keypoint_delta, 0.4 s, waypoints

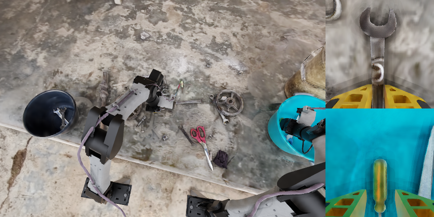R 593 705 180, 18 85 49, 93 1 -36, 29. L -24 740 280, 24 97 -2, -14 1 -99, 11. Camera 753, 0 94 35, 100 0 0

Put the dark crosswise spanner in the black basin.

R499459501497500500506500496 L501485502502499512499499489
